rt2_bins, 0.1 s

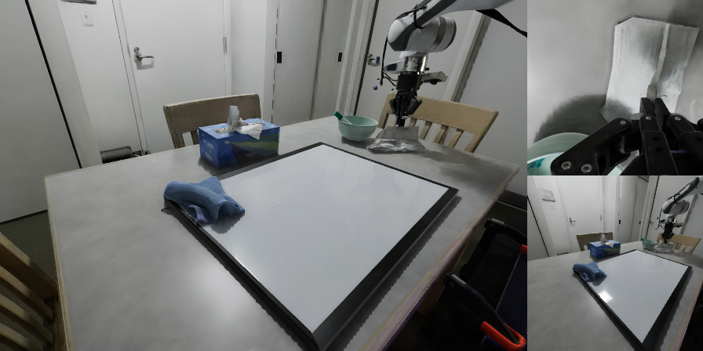R 561 -458 88, -14 15 -98, -88 44 19, 8. Camera 182 518 327, 67 -58 -46, -64 -77 4

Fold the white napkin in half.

0 129 127 127 128 127 128 254
